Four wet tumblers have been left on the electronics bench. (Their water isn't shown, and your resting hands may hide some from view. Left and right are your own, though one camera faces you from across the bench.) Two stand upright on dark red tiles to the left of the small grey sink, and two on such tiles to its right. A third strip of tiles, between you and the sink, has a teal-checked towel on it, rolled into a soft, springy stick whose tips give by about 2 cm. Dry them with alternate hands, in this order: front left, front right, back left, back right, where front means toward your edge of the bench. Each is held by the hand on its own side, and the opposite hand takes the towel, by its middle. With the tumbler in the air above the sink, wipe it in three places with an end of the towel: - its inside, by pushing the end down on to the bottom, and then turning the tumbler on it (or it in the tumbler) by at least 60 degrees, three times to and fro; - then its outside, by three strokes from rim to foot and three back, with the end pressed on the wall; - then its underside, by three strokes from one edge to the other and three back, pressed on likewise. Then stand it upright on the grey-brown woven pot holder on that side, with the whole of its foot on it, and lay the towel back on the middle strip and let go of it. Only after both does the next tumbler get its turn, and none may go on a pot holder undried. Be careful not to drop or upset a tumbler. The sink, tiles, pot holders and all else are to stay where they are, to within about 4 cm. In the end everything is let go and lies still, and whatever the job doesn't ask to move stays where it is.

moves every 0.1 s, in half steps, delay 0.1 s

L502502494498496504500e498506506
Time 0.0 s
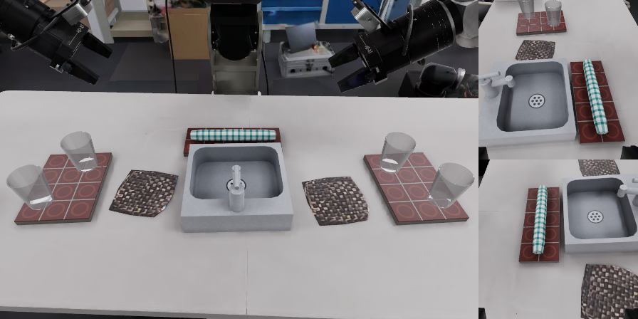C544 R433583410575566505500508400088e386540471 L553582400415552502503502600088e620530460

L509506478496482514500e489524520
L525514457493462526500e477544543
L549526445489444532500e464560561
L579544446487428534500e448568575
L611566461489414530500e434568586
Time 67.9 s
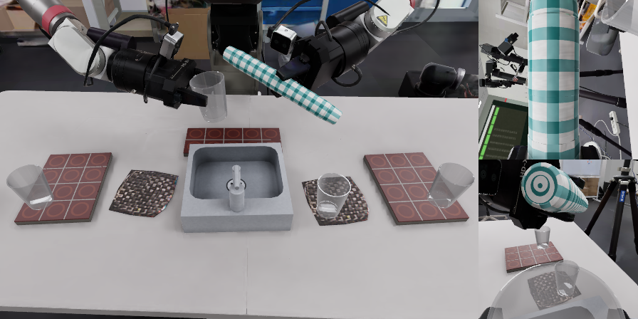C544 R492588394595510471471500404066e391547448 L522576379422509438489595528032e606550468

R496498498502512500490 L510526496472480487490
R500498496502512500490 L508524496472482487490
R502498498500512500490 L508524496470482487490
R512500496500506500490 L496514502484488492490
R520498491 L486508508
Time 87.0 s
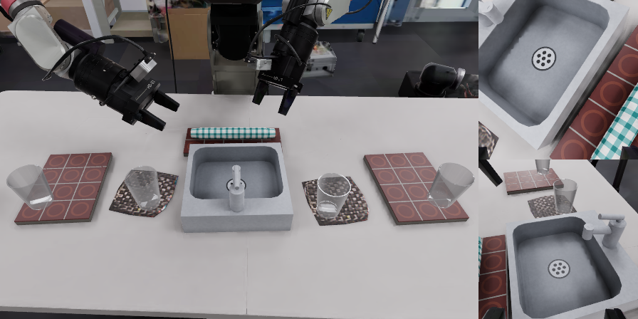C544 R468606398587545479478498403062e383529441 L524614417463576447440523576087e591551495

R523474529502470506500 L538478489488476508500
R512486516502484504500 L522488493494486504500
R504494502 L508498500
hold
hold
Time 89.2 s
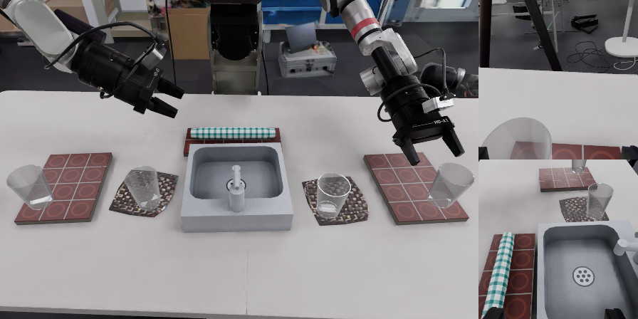C544 R472602403587549494494500400062e384523434 L613619377521529407402507480087e575565485

L536506511492488510500e492508488
L514502506498496504500e496502496
hold
hold
hold
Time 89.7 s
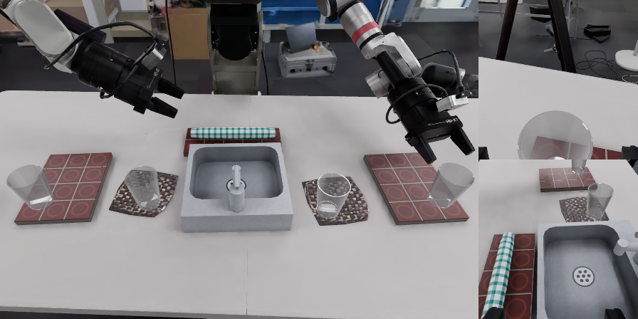C544 R472602403587549494494500400062e384523434 L619620379526526407404500473087e574567482

hold
L502508494e498504490
L504528484e503510470
L507548472e511516446
L511556464e516516430
L511550462e516514426
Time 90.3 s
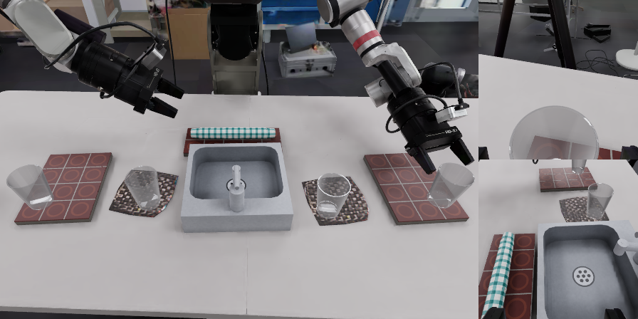C544 R472602403587549494494500400062e384523434 L620626376526526407404500473087e575569476

L511538466e512508434
L507524478e509504456
L504510490e505500480
L502504498
hold
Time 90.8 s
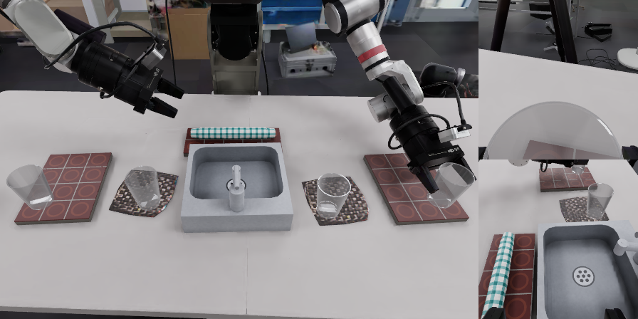C544 R472602403587549494494500400062e384524434 L622633370526526407404500473087e577570464

hold
hold
R508516510e504514502
R533556537500496502500e516550502
R564596574502494502500e532590509
R589612602504494502500e549614521
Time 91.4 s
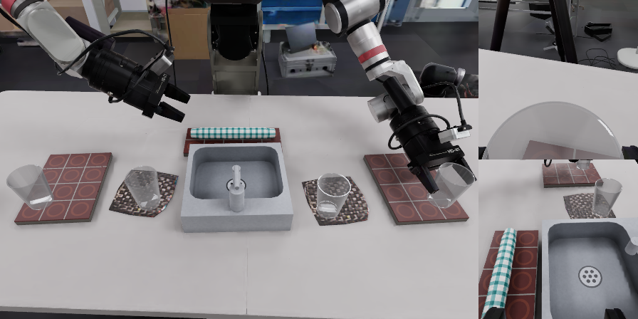C544 R476609407587549496496499400062e386530434 L622633370526526407404500473087e577570464

R599604611504494500500e557614533
R593578602e557594535
R562546568502498500500e539558527
R527518531e516524514
R504506506
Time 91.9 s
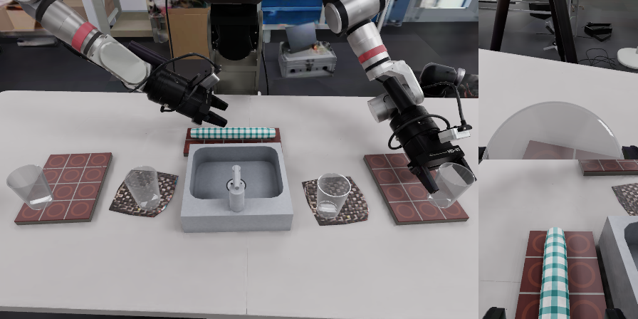C544 R496629429587550500500500400062e397551440 L622633370526526407404500473087e577570464

hold
hold
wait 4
R506506500500500514500 L500500500500500500460
R512512500499500530500 L500500500500500500460
R514510500497496534500 L500500500500500500460
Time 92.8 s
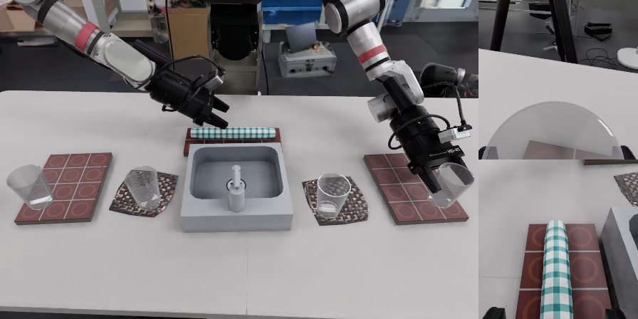C544 R497631429580559499498500400062e401550433 L622633370526526407404500473066e577570464

R512512502499496534500 L500498500500500500460
R510514502501496536500 L500498500500500500460
R510514504501496536500 L500500500500500500460
R506516502499496536500
R506516500499498536500e563500462
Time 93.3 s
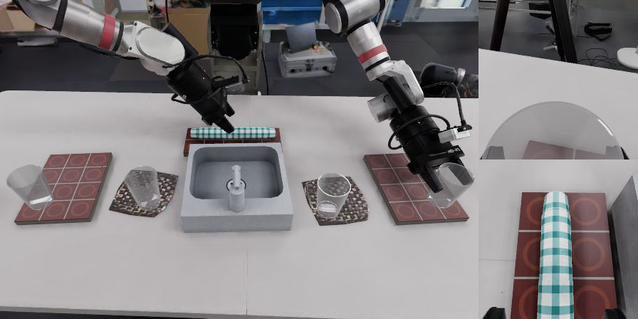C544 R500635429560580500499501400062e415545412 L622633370526526407404500473066e577570464

R504516500499498536500e559508476
R508516502501500534500
R506518498499498526500
R502522496499498522500e536518503
R498526498498500512500e507528520
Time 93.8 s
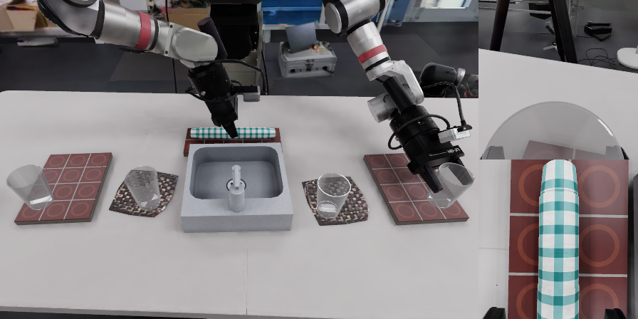C544 R501640429534594500501500400062e430546405 L622633370526526407404500473066e577570464

R506524502
R500522502
R500518500e487524526
R498510502500498502460e485520522 Le510496504
R496504502502502502460 Le510496504
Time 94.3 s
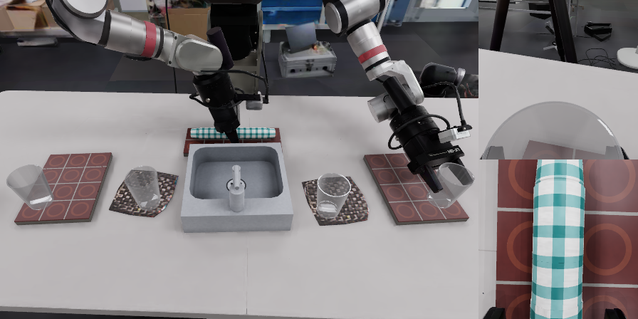C544 R502645430531595500501500400049e431552410 L622633370526526407404500473066e577570464

R500500498500500500460
R498500498500500500469
R498500500500500500469
R498500500500500500469
R498492500 L500492500
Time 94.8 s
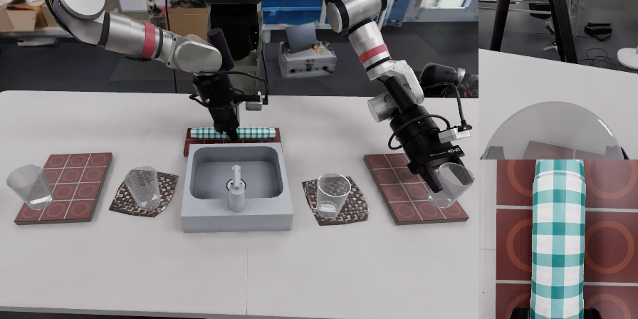C544 R502645429531595500501500400032e429551411 L622633370526526407404500473066e579569465

R498486498 L500484500
R502456484502500490490 L492466504498510500490
R503428468503498480490e438468496 L484454510496520502490
R503416458503496470490e420456500 L463450529496530502490
R503416462505498464490 L441448542496538502490
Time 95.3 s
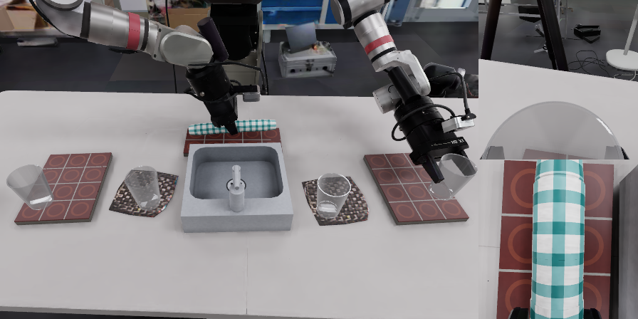C544 R502635425540591502503501400032e422546409 L620626372517525405402498482066e583566472

R501416462505496464490 L435452548498540502490
R503412458505496462490 L437450548498540502490
R501416460505496462490 L435450546498540502490
R499420462505496462490 L437452546496540504490
R499422464505494462490 L439454546496540504490
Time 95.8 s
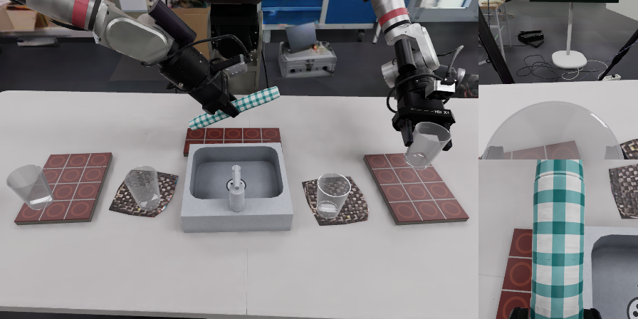C544 R503612416570571509507506400032e408530407 L604613383482522404402496518066e594554485

R497426462505494464490 L441456546498538504490
R495438468505496466490 L449460537498538504490
R495448474505496466490 L457466533496540504490
R496476488501496480490 L478482519498522502490
R498496494 L494498504
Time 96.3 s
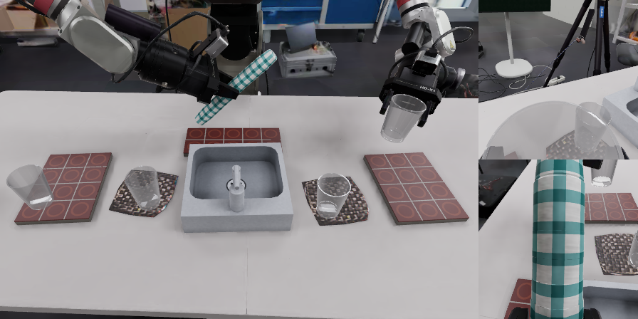C544 R503596409588545515514507401032e408517403 L591603392450518415413494549066e603545487

L498500500
hold
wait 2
R504496500502500498490e500504502
R518480496502500488490e498512504
R536458487501500476490e498524508
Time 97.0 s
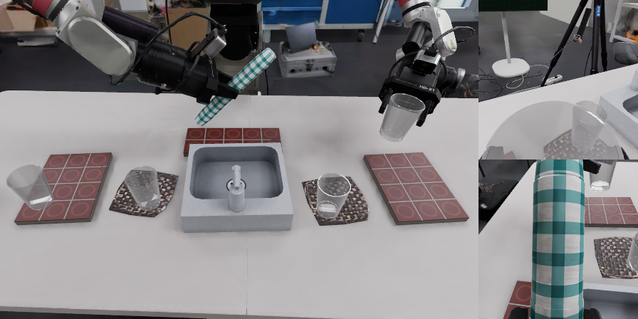C544 R503595408589542516514507401032e407518403 L591603393450518416414494550066e604544487

R546442481503500468490e496534512
R545428475503500462490e496542516
R537420473503498458490e495548520
R523420471503496460490e493550526
R507428470503496464490e491552530
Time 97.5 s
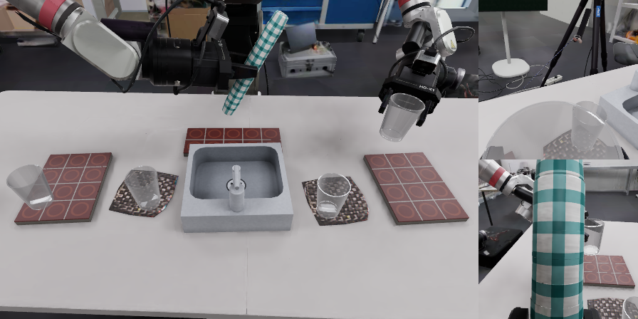C544 R513578403598511519518505402032e406527407 L591603393450518416414494550066e604544487

R489438468503496468490e491550534
R475454471503496474490e491546534
R465470473502498482490e491540536
R461484477502498488490e491536534
R461494481504498494490e493528530
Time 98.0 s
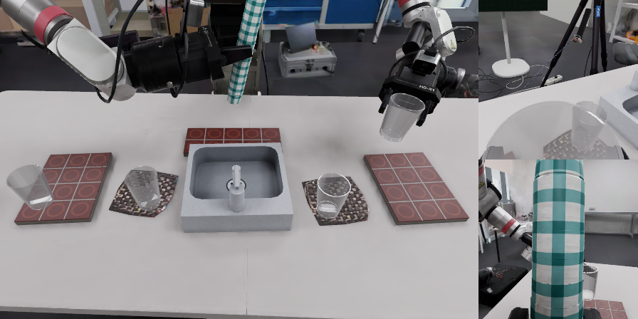C544 R508565397596488523524503403032e404539415 L591603393450518416414494550066e604544487

R468498487e495520524
R480500491e496512514
R492500496e500506506
hold
hold
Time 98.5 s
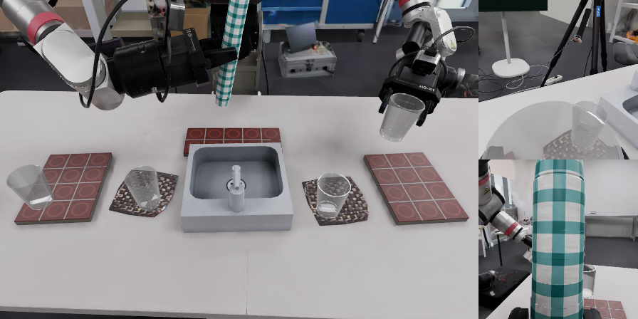C544 R502565394596486524525504403032e403543420 L591603393450518416414494550066e603545487

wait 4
L478508497500504502490e496508494
L420530488504516506490e487528480
L339550476506530510490e471554461
L271550472504542514490e456572443
L225534475500552514490e446580425
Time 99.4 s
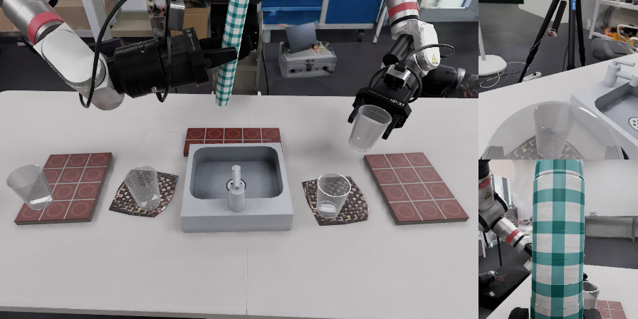C544 R502565394596486524524504403032e403543420 L561612390433518428426487566066e598553480

L210510486494558510490e438574414
L218484503486560506490e434564410
L252468519482554502490e438548418
L311464523482542500490e448532433
L386472517488526500490e467518457
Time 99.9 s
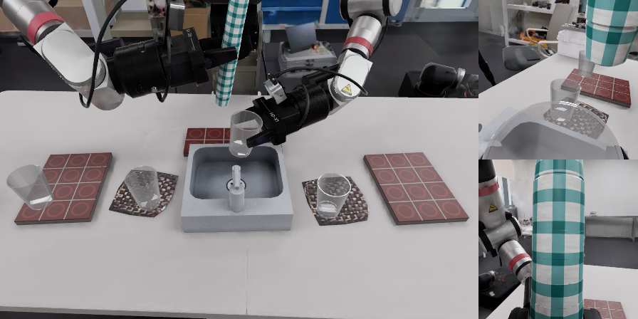C544 R502565394596486524524504403032e403543420 L501610391408511463462492592066e585567463

L456488505496510500490e486506482
L490496500
hold
hold
hold
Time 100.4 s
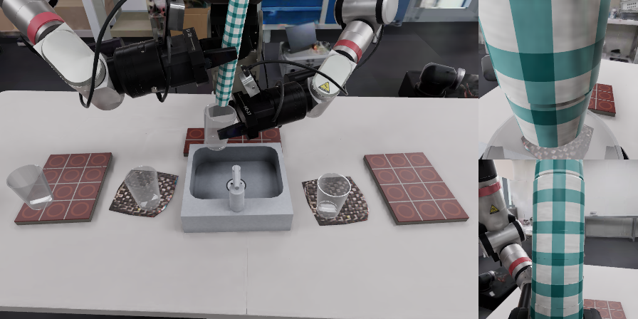C544 R502565394596486524524504403032e403543420 L491608393405510470470495595066e583568457

hold
L502478500496516500490
L506456502494532500490
L514426498492538500490
L516406502492538500490
L516404500490540500490
L514410502490540500490
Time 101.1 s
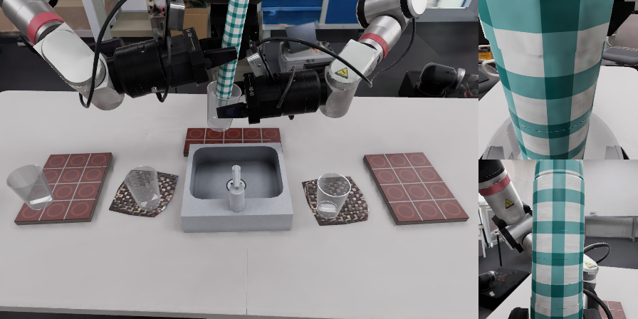C544 R502565394596486524524504403032e403543420 L494592394400508498498499600066e591563444

L512432500492534500490
L508452500492528500490
L504478496496514498490
L502492496
hold
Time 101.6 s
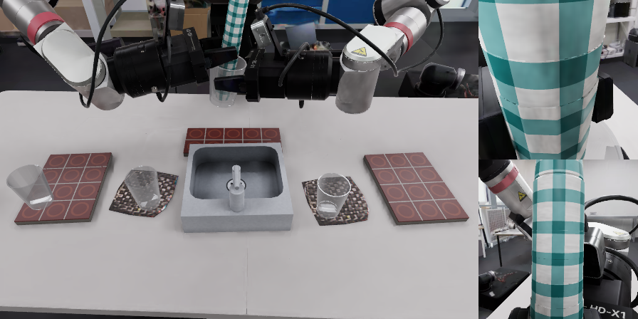C544 R502565394596486524524504403032e402543420 L496579394403509521521504598066e594556432

hold
hold
R500500498498514498490 L500498498502488500490
R500500498496528498490 L500498496504474502490
R498502500496536500490 L502500500506468502490
R498500498494538500490 L502500500508466500490
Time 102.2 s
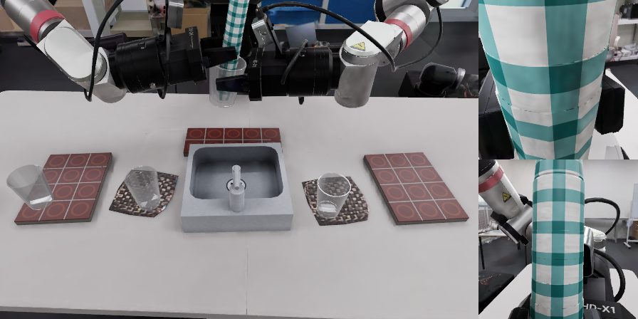C544 R503565394598485511511501401032e399544426 L495579393401509509509502600066e597557437

R498500498494538500490 L502500500508466500490
R498500498494540500490 L502500500506464500490
R496502498494540500490 L502500502506464500490
R498500500496538500490 L500500502506466502490
R498500498496536500490 L500500502506468502490
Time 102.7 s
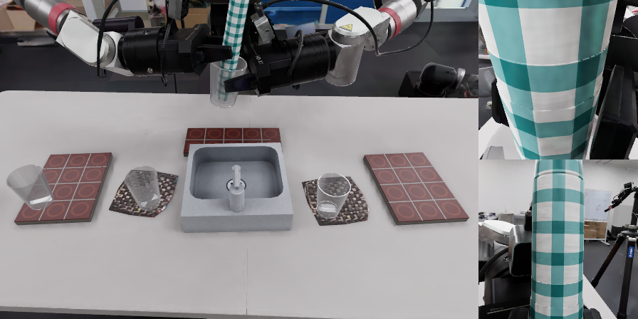C544 R503565393596486476476495403032e395550443 L496579392403509477476497597066e601557451

R498500498496536498490 L500500502506468502490
R498500500500506498490 L498498504502496500490
R498500502504476500490 L496498506498524500490
R500502498504464504490 L502500498492532500490
R502502500506462502490 L502500498492534500490
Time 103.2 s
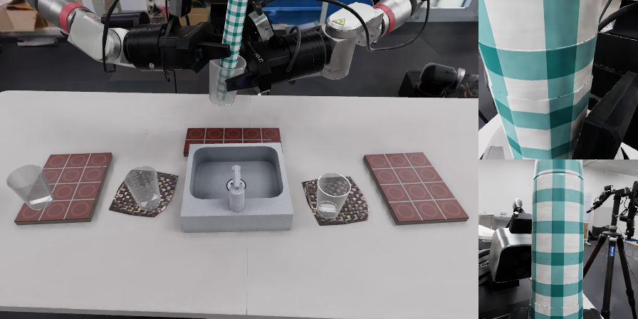C544 R502564394595484472471495405032e396552448 L496579394404509473473495596066e601557454

R500502500504462502490 L500498496494534500490
R500502500504462502490 L500498496492534498490
R500502500504460502490 L502500496492534498490
R500502500504460502490 L500500498492534500490
R500502500504462502490 L500500498494532500490
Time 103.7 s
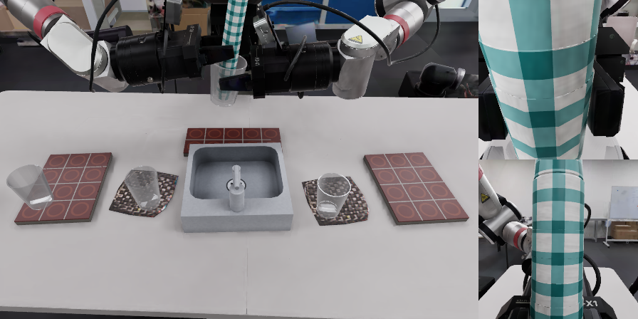C544 R502564394599485506506502400032e397544429 L496579394400509505505501600066e598557441

R500502500504466502490 L498500498494532500490
R502502498500496502490 L498500496498504500490
R502502498494524500490 L498498494504478500490
R498502500494536500490 L502500502506468500490
R498502498494538500490 L502500500506466502490
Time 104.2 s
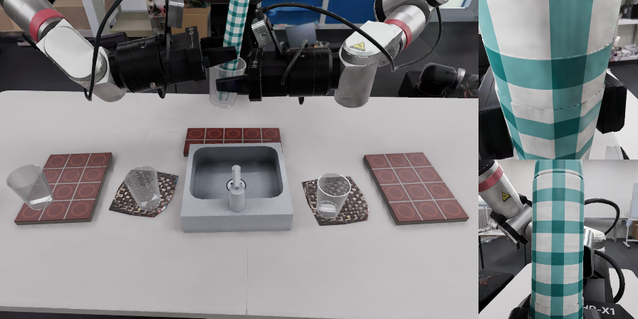C544 R503565394598486511511501401032e399544426 L495579393401509509509502600066e597557437

R498500498494538500490 L502500502506466502490
R496500498494538500490 L502500500506464500490
R496500498494540500490 L502498500508464500490
R498500498496540498490 L500500502508466500490
R498500500496536498490 L500500502506468500490
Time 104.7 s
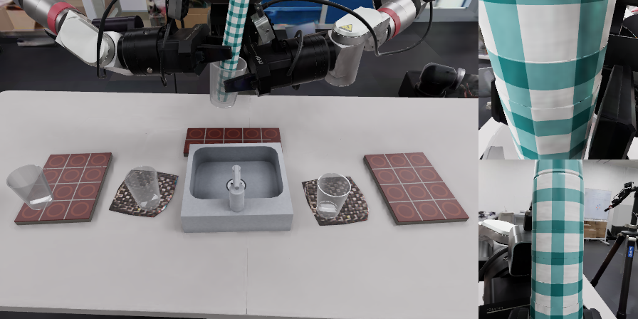C544 R503565393596486476475494403032e394549442 L496579392403509476476496597066e600557452

R498500500496534500490 L500500502506470502490
R498500500500506500490 L500500504500496502490
R500500502506478500490 L498498506496522500490
R500502498504464502490 L502498496494532498490
R500502500504460502490 L500500498492534498490
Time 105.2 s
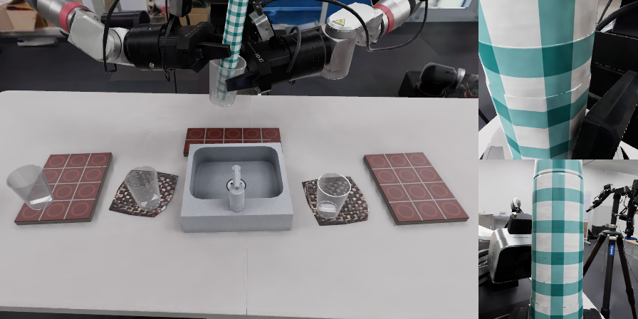C544 R503564394595485471470496405032e395552448 L496579394404509473473495596066e600557455

R500504498504462502490 L502500496492534500490
R500502500504462502490 L502500496494534500490
R500502502504460502490 L500498496492534500490
R500502500504460502490 L498498498492534500490
R502502500504464502490 L498500498494534500490
